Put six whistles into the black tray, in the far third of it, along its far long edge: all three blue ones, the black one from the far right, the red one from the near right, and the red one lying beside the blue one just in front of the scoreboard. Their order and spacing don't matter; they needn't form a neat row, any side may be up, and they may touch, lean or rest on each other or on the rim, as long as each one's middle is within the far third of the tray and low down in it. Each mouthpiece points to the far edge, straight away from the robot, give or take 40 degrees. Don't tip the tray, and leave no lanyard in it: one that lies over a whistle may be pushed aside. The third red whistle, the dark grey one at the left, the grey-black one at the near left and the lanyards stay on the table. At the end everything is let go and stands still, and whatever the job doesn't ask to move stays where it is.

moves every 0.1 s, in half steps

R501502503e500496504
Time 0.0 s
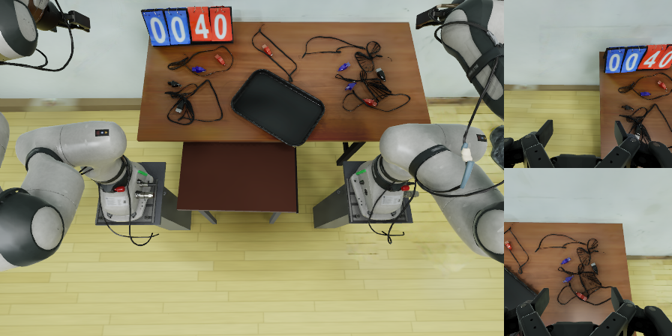C572 R634659416500588548600499503089e626610265 L377661409498588548600501502089e401612260

R502508510496498498500e498484514
R506516522493494497500e497464533
R508526536492492494500e494446554
R512534544490492493500e490438570
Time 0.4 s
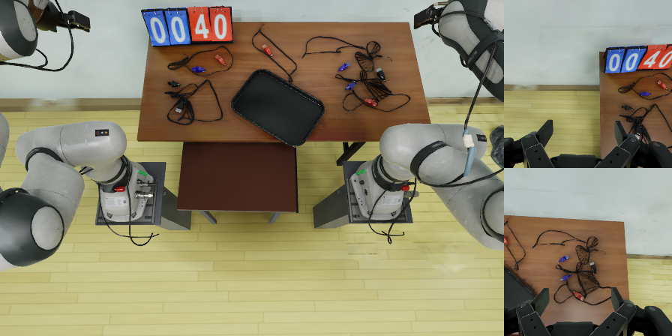C572 R636664421500590544600496508089e626603273 L377661409498588548600501502089e401612260

R512546549486490492500e488434584
R513556556483486493500e489430602
R515568561483484495500e493432619
R517582562483484495500e493442628
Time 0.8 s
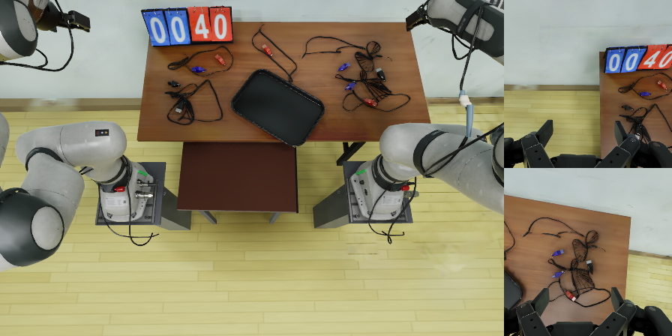C572 R638677432501595532598492519089e625590294 L377661409498588548600501502089e401612260

R518592560483484493500e496452637
R514604558481482494500e499464645
R517612551480482496500e501478650
R517618546482482497500e504492649
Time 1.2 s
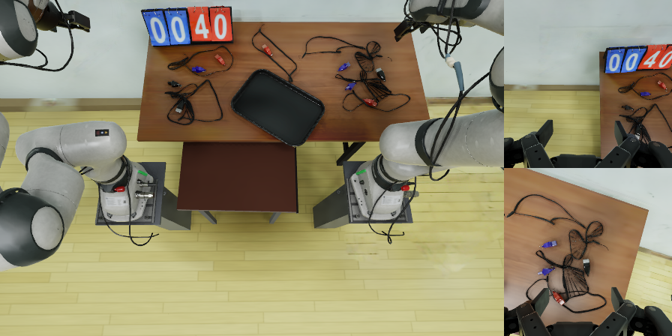C572 R642700442502598518594492533089e625584324 L377661409498588548600501502089e401612260

R515622537484482497500e505506641
R511624526483484499500e509518632
R511618520485486500500e511526622
R512608514487486501500e511532607
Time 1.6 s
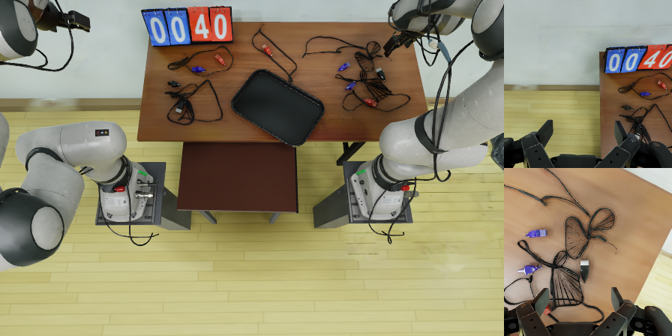C572 R644723446502600507590495544089e626586348 L377661409498588548600501502089e401612260

R507598505488488502500e510532589
R504580502490490502500e507530570
R504558502495494502500e507524551
R502532501497496501500e504514526
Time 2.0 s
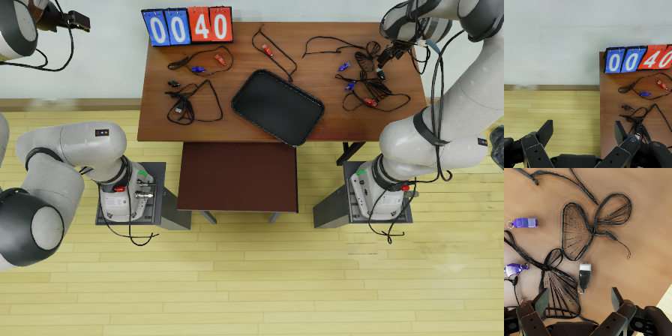C572 R645741446500600500586500550089e628593364 L377661409498588548600501502089e401612260

R502510501e501504507
hold
hold
hold
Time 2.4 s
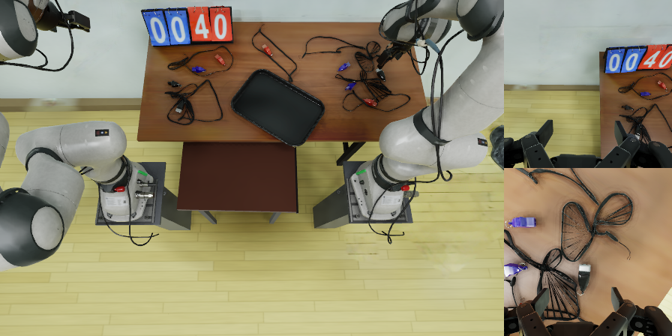C572 R645742446500600500586500551089e628593365 L377661409498588548600501502089e401612260

hold
R500508500500502500460
R502516501500506500460
R501526503500508500460
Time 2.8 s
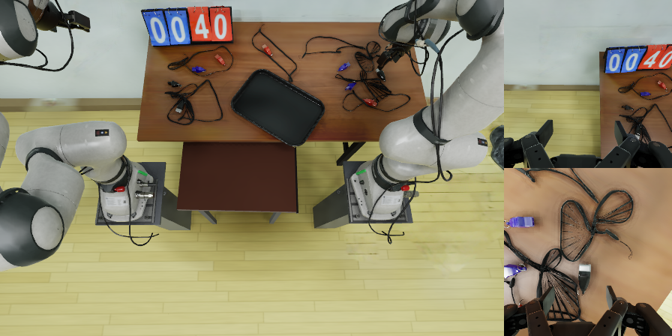C572 R645743446500600499587500549072e628594366 L377661409498588548600501502089e401612260

R502532505500510500465
R500536504500510500475
R500538504502508501484
R500538504502506501494
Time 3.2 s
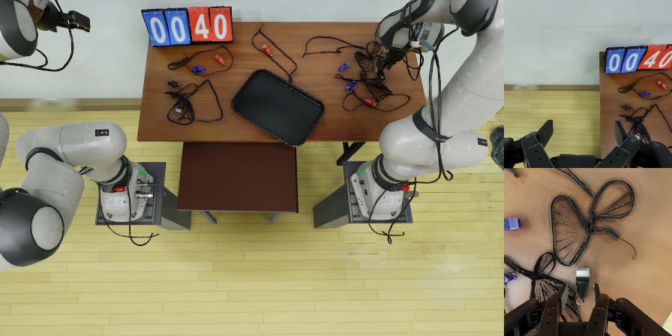C572 R646751446500600499590500543042e629597371 L377661409498588548600501502089e401612260

R500536504
R498528504
R498522504
R501514503500500500460
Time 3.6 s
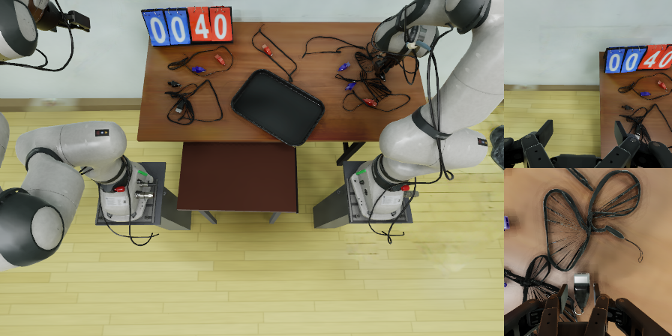C572 R645756446500600499590500543041e629600375 L377661409498588548600501502089e401612260

R501510503500500500460
R501506503500500500461
R499502502502500501471
R499502502502500501477
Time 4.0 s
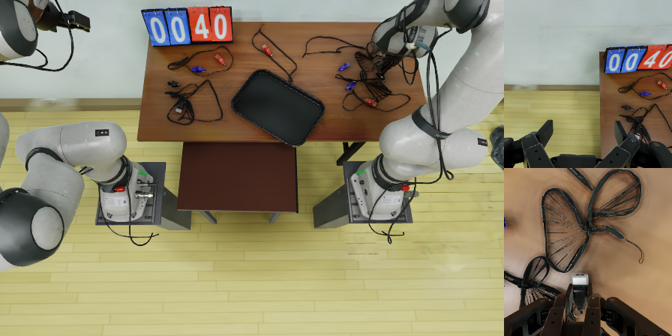C572 R646757446500600499590500543023e629601376 L377661409498588548600501502089e401612260

R499502502500500500477
R500496500500500500477
R500488500
R500472500
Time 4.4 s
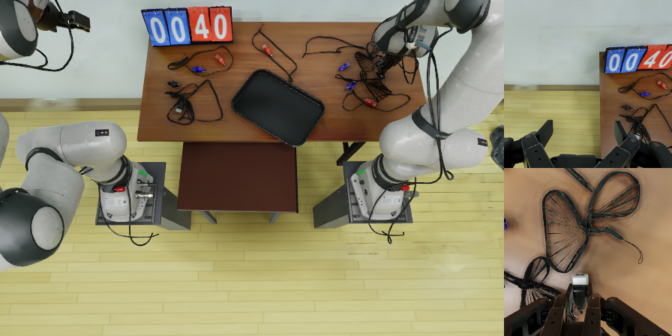C572 R645756447500600500590500543023e629600375 L377661409498588548600501502089e401612260

R501458498
R501448498
R499446497
R499466497
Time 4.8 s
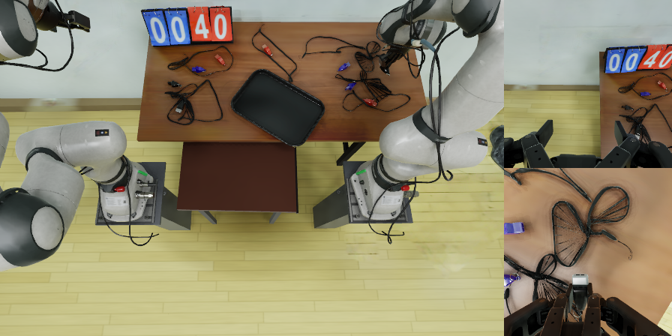C572 R645746447500600500590500543023e628596369 L377661409498588548600501502089e401612260

R500490496
R503506497
R502502501
hold
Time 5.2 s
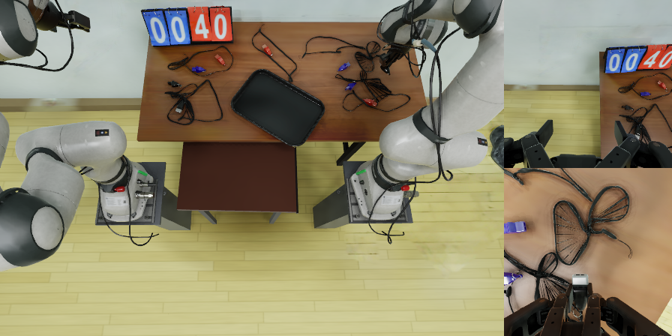C572 R645746447500600500590500543023e628595368 L377661409498588548600501502089e401612260

hold
hold
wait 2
R484500496500504500490
R469500491500508500490
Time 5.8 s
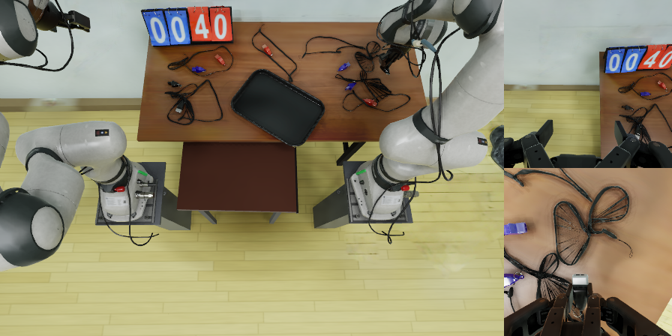C572 R644745446500600499591500541023e627595367 L377661409498588548600501502089e401612260

R446500488500510500490
R436498488501512498490
R432498486501514498490
R433500484502514501490
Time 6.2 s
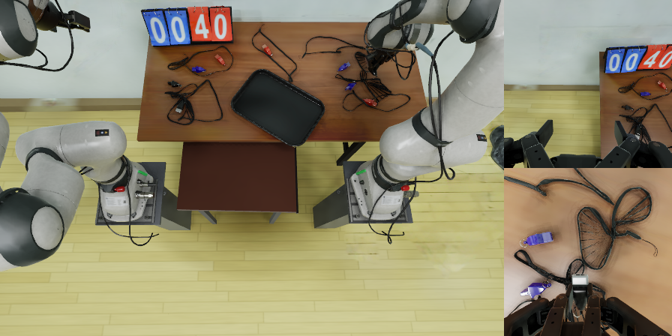C572 R630745443500600499595500532023e623593365 L377661409498588548600501502089e401612260

R437500484502514501490
R435500485502514501490
R429500487500512500490
R432500486500512500490
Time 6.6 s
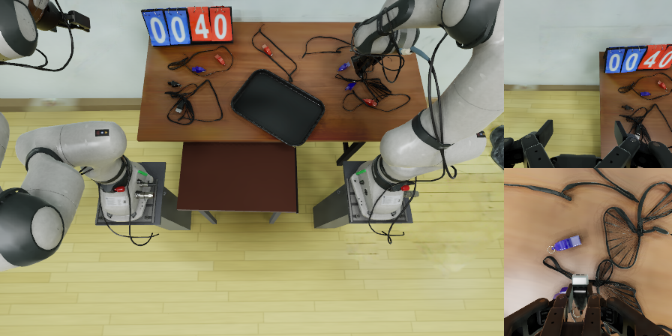C572 R616745440500600499597500523023e619592363 L377661409498588548600501502089e401612260

R435500485500514500490
R433500484501514498490
R432500486503514499490
R434500487502514501490
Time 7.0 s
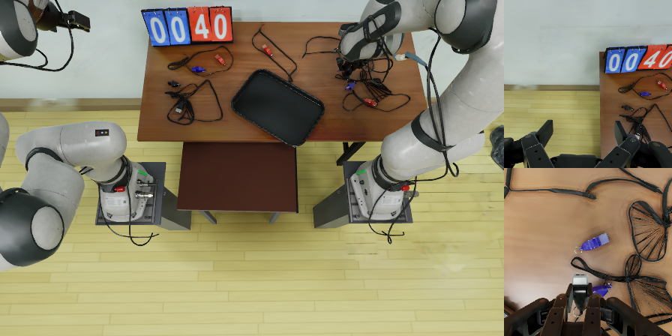C572 R602745437501600500599499513023e615592361 L377661409498588548600501502089e401612260

R435500485500514500490
R433500484500514500490
R430500485500512500490
R434500487500512500490
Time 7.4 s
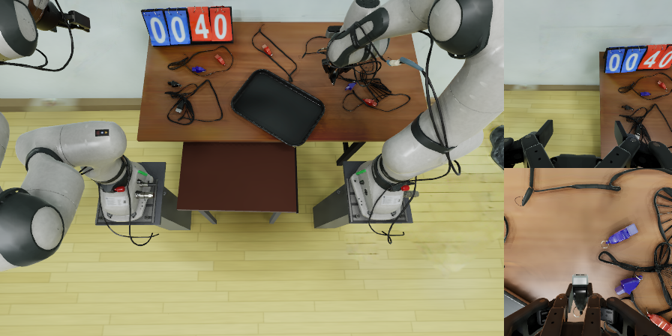C572 R588745433501600500600499503023e611592360 L377661409498588548600501502089e401612260

R436500488500514500490
R432502486500514500490
R429502487500514500490
R431502488500514500490
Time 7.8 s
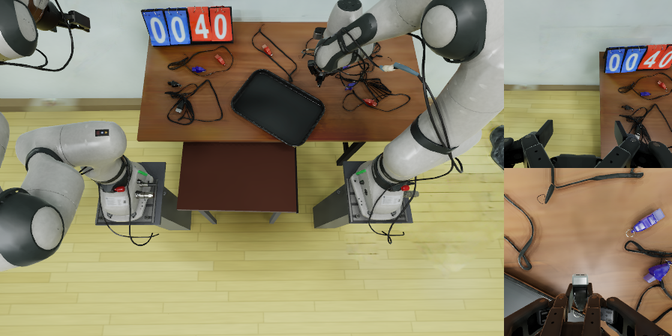C572 R574745430500600500600500492023e606592359 L377661409498588548600501502089e401612260

R433502489500512500490
R434504487500512500490
R434504487500514500490
R431502488500514500490
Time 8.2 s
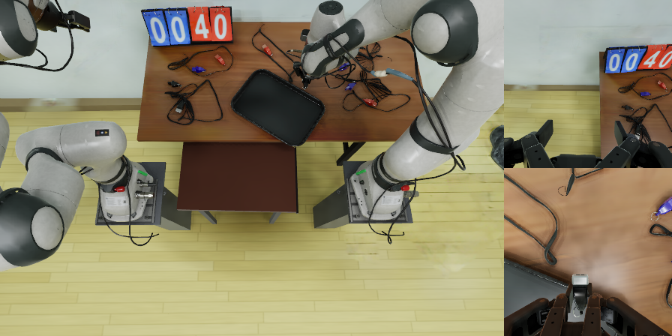C572 R560745427500600500598500482023e602593359 L377661409498588548600501502089e401612260

R431502488500514500490
R431502488498514499490
R436504488498512499490
R439506489500512500490
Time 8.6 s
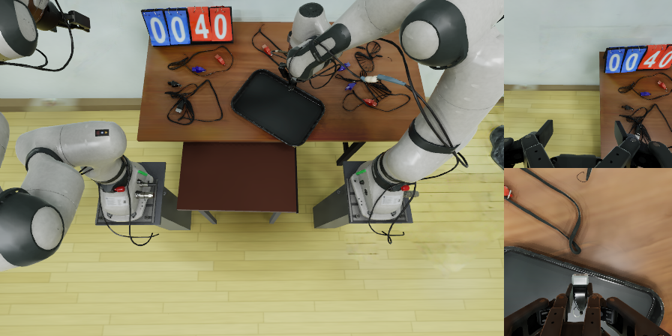C572 R546745424500600499596499473023e596595360 L377661409498588548600501502089e401612260

R451514492500512500490
R459520494500510500490
R472530499
R478536500
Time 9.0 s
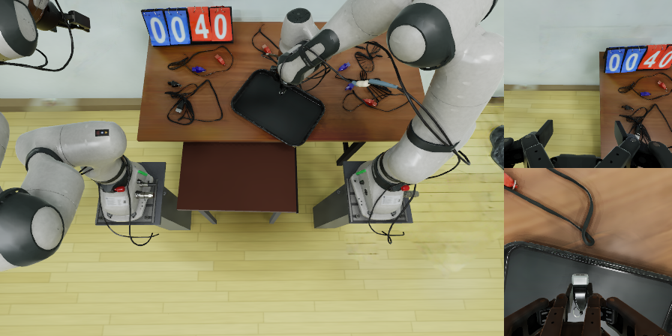C572 R539749422501600499595499467023e592598362 L377661409498588548600501502089e401612260

R489536500
R495530502
R498520504
R498514504
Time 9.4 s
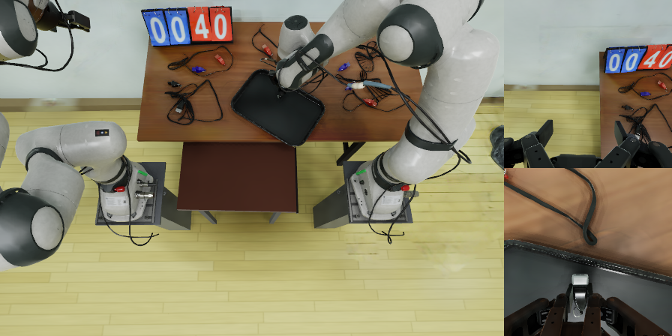C572 R538755422501600499595499467023e589601364 L377661409498588548600501502089e401612260

R497510503500500500514
R498506504500500500514
R498504504500500500514
R499502502500500500507
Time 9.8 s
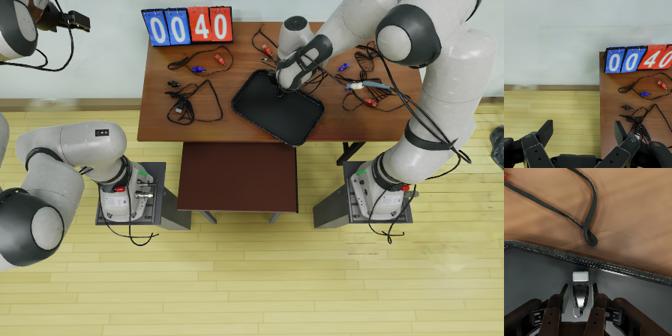C572 R538755422501600499594499467037e589602365 L377661409498588548600501502089e401612260

R497494501
R497488501
R500468500
R500454500
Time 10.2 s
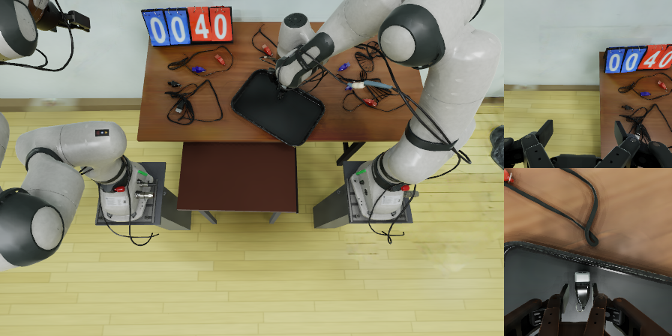C572 R537751422501600500595499467037e590600363 L377661409498588548600501502089e401612260

R501446498
R502448496
R502472496
R501492498
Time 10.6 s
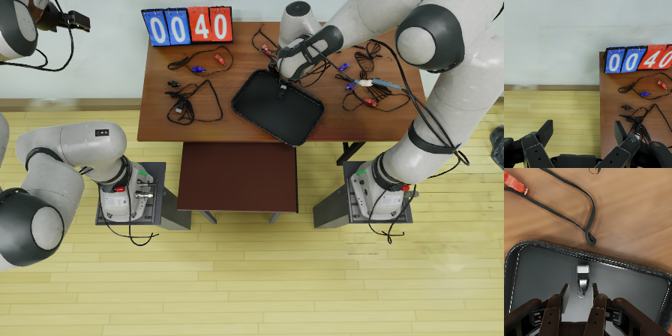C572 R538742422501600499595499467037e594595358 L377661409498588548600501502089e401612260

R501506498
R497504501
hold
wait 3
R511502505500504500500e504498500
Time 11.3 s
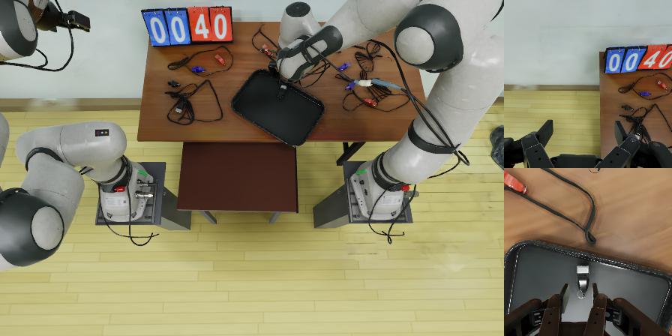C572 R538743422501600499594499467037e594595359 L377661409498588548600501502089e401612260

R541500515500518500500e515494500
R588498529503540499500e533488499
R630494536503556499500e548480494
R659494531503568499500e557476488
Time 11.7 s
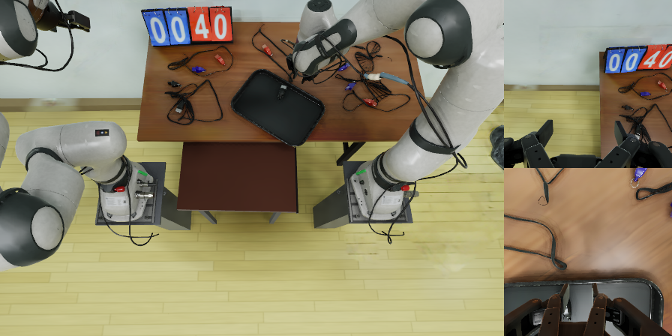C572 R554743428501600500582499443037e599594359 L377661409498588548600501502089e401612260

R675494518503580499500e562476483
R685496500503586499500e565476475
R686496482503590499500e566476467
R678498465503590499500e561478463
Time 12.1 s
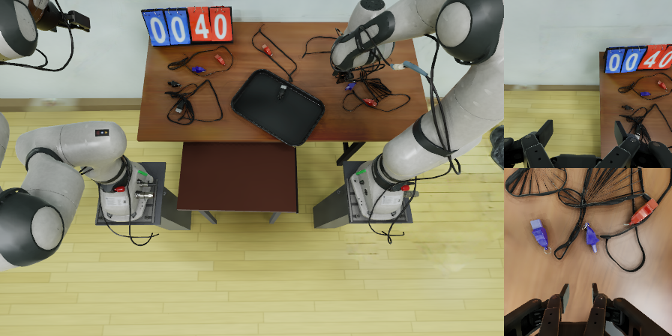C572 R597743428502600500521499402037e614589354 L377661409498588548600501502089e401612260

R660500451502588501500e555480458
R637500439502582501500e545484456
R611500439501572503500e536486457
R582502441501560503500e525490461
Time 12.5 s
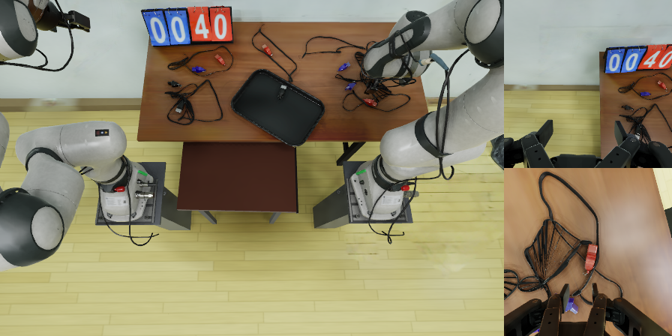C572 R625743416500600499462500407037e623586346 L377661409498588548600501502089e401612260

R556502454501544503500e519494471
R530500471500526500500e510496481
R508498491500508500500e504498491
hold
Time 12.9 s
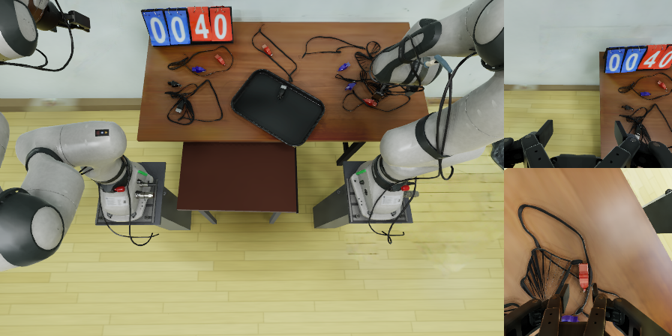C572 R630743412500600500448500415037e625585343 L377661409498588548600501502089e401612260

hold
hold
hold
R501510498
R501520498
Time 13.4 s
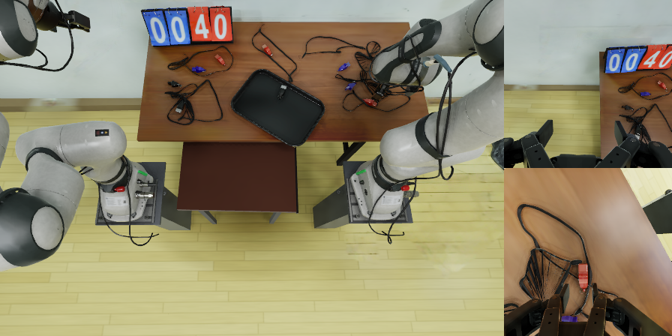C572 R631744411500600499448499415037e625585344 L377661409498588548600501502089e401612260

R502536496501496498500
R501544498
R501542498
R499538502
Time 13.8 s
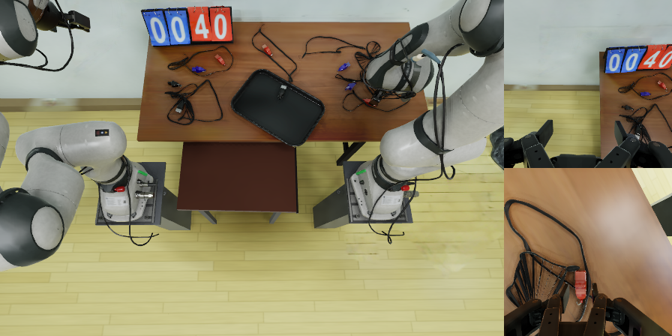C572 R631752410500600500450500414037e623588354 L377661409498588548600501502089e401612260

R498528504
R499524502
R499514502502498501463
R499510502502498501463
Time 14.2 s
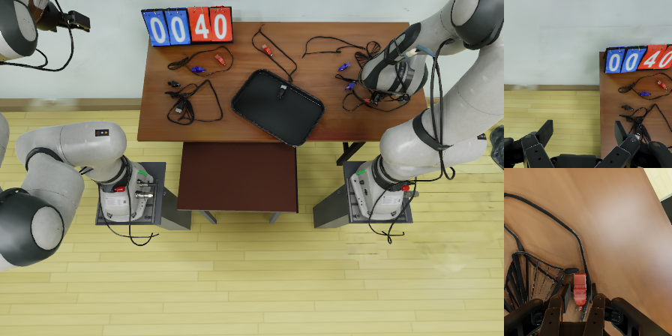C572 R631756411500600500450500413034e623590360 L377661409498588548600501502089e401612260

R502504501500500500466
R500502500500500500476
R499502502500500500483
R500502500500500500483
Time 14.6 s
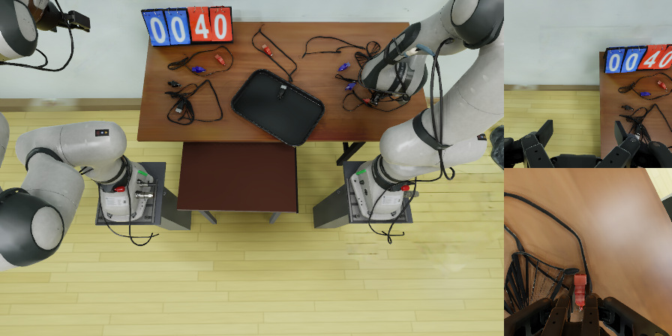C572 R631757411500600500450500413017e623590360 L377661409498588548600501502089e401612260

R500494500500500500483
R500488500
R500470500
R499460497
R500450496
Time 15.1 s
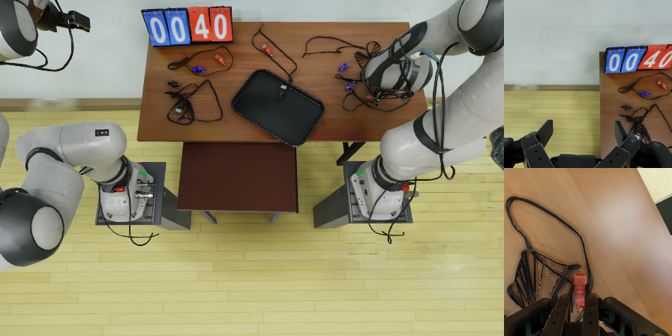C572 R631751411500600500450500413017e623588353 L377661409498588548600501502089e401612260

R500450496
R500470496
R500492496
R499506497
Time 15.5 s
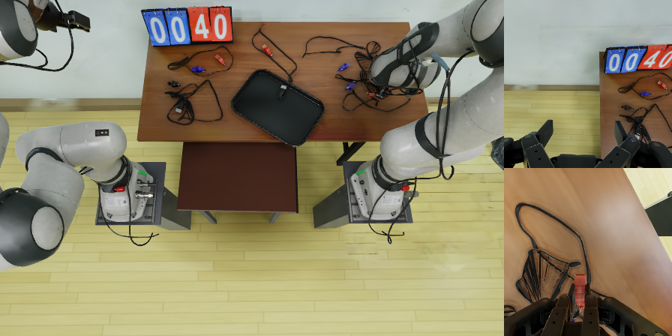C572 R631746411500600500450500413017e625585345 L377661409498588548600501502089e401612260

hold
hold
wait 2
R485498500500490500490
R471498501500478500490
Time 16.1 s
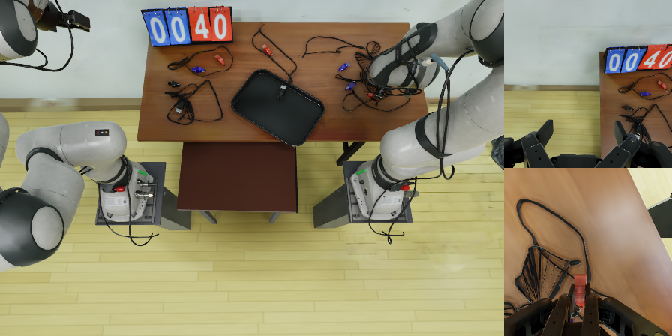C572 R629746411500600500455500411017e624586346 L377661409498588548600501502089e401612260

R449500502500468500490
R440500503500464500490
R434500502500462500490
R435500505500462500490
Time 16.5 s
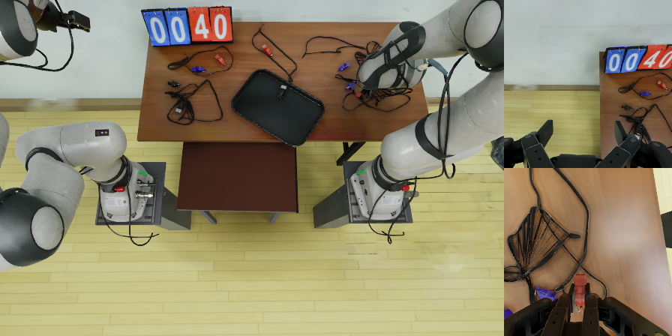C572 R616746411500600501481501402017e621586346 L377661409498588548600501502089e401612260

R438500504500462500490
R437502506497464501490
R438502504497464501490
R436502507500462500490
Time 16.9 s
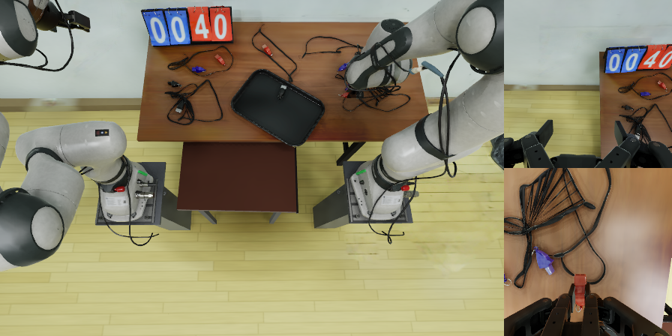C572 R603745412500600500509500400017e617586347 L377661409498588548600501502089e401612260

R435502505500462500490
R436502503500462500490
R437502506500462500490
R437502506500464500490
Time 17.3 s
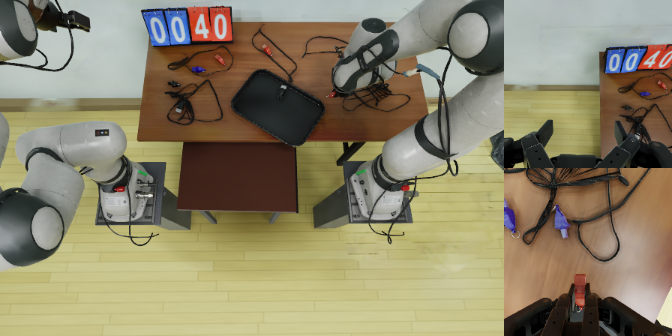C572 R589745413500600500537500407017e614587349 L377661409498588548600501502089e401612260

R438504504498464499490
R437502506498462499490
R437502506500462500490
R437502506500462500490
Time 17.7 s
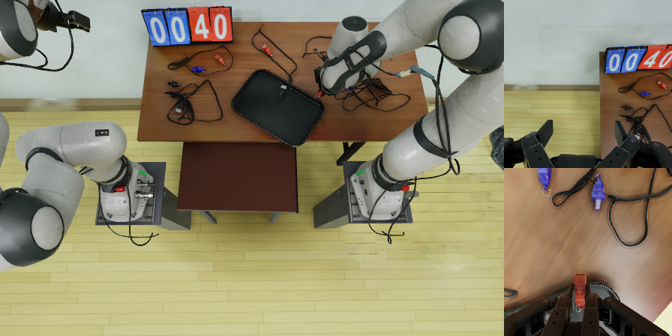C572 R577745414500600500559500419017e610588351 L377661409498588548600501502089e401612260

R438504504498462499490
R437502506498462499490
R436502507500462500490
R437502506500464500490
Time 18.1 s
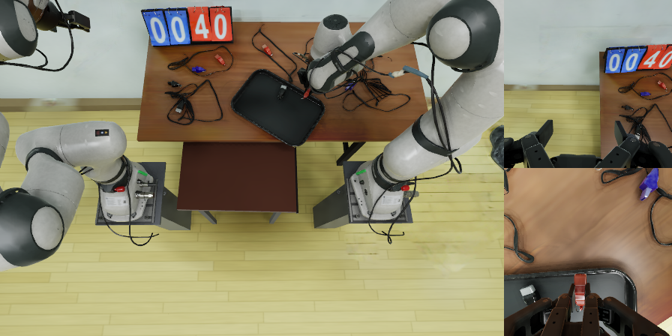C572 R561745414500600500581500442017e606590355 L377661409498588548600501502089e401612260

R441502505500464500490
R444502504499462497490
R455510505501468498490
R462518503500476500490
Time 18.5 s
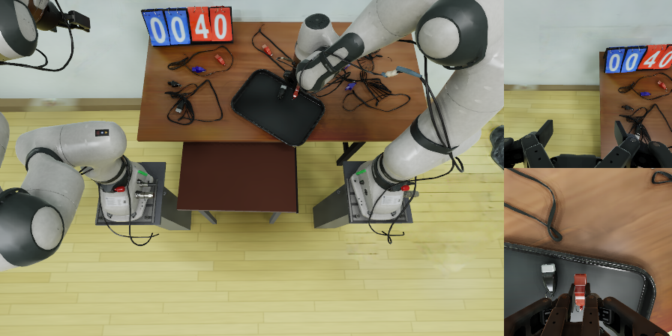C572 R550746415500600500593500464017e602593358 L377661409498588548600501502089e401612260

R477530503500488500490
R483534504
R490534504
R497530503
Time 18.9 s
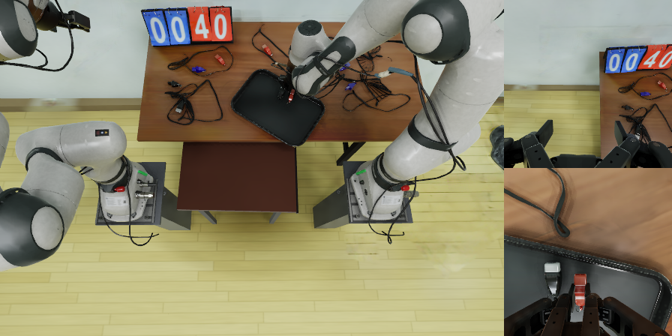C572 R547753415500600499594499467017e598596363 L377661409498588548600501502089e401612260

R503520503
R501514503
R497508501500498500515
R497506503500498500515
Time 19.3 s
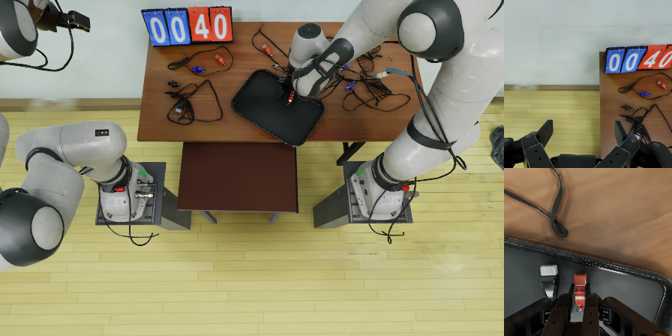C572 R548755415501600499594499467021e597598365 L377661409498588548600501502089e401612260

R498504504500500500515
R501502503500500500507
R502496501
R500488500
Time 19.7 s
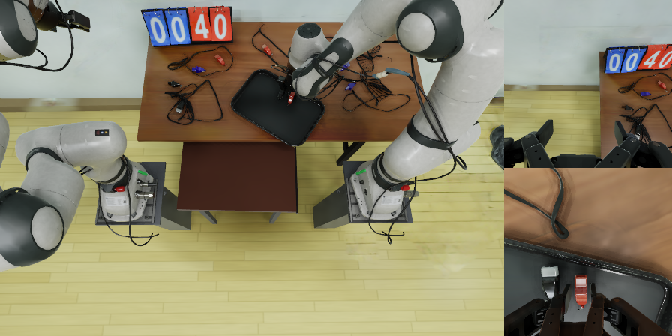C572 R547755415500600500594499467032e598597364 L377661409498588548600501502089e401612260

R500468500
R501452498
R503448497500500500509
R502452496499500502509
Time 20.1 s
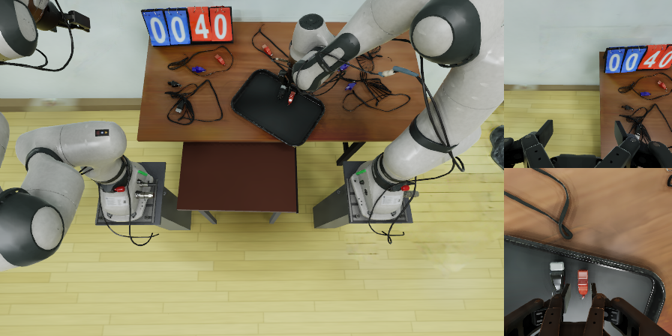C572 R547747416501600500594499467033e600594360 L377661409498588548600501502089e401612260

R502476496499500502507
R502492496
R501504498
hold
